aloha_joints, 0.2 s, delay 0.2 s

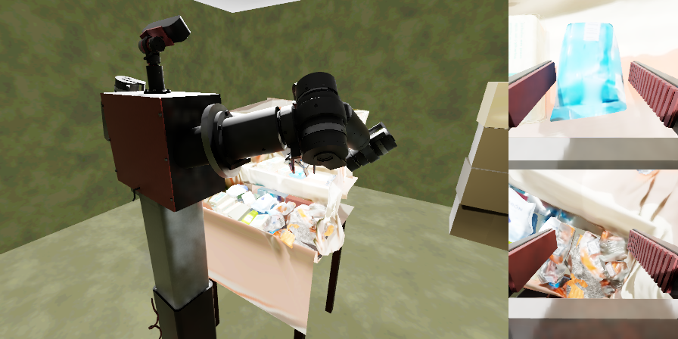R joints -34 71 74 -101 40 123 32, 492 -151 122, 28 1 -96, 40 -91 11, 79. L joints 5 102 -26 -30 -42 66 -65, 687 -27 30, 55 -8 -83, -10 -99 3, 80. Camera -430 -635 506, 72 60 -34, 64 -77 0
[0.089, 1.772, -0.454, -0.527, -0.740, 1.157, -1.131, 0.94, -0.599, 1.245, 1.284, -1.767, 0.704, 2.151, 0.555, 0.92]

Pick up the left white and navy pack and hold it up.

[0.086, 1.764, -0.459, -0.546, -0.734, 1.169, -1.140, 0.95, -0.599, 1.245, 1.284, -1.767, 0.704, 2.151, 0.555, 0.94]
